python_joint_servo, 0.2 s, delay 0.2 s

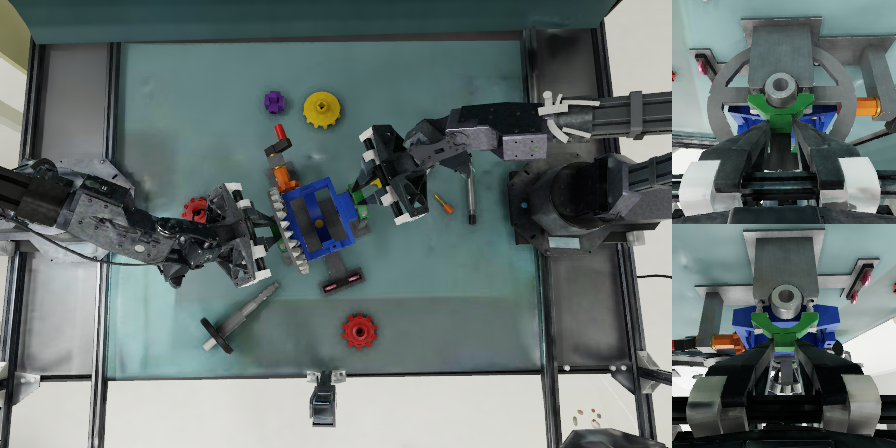R joints -8 -7 34 30 34 132, -5 -68 149, -20 54 -82, -94 -34 1, 19. L joints -20 -6 36 38 37 113, -63 83 138, 17 -54 -82, 94 33 -2, 19. Camera -161 -10 797, 16 -2 -99, -2 -100 2
right.servo_j([-0.143, -0.119, 0.590, 0.516, 0.601, 2.300])
right.gripper.move(0.019)
left.servo_j([-0.357, -0.102, 0.623, 0.656, 0.646, 1.979])
left.gripper.move(0.019)

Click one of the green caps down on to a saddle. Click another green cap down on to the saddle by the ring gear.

right.servo_j([-0.139, -0.127, 0.580, 0.500, 0.628, 2.318])
right.gripper.move(0.007)
left.gripper.move(0.008)
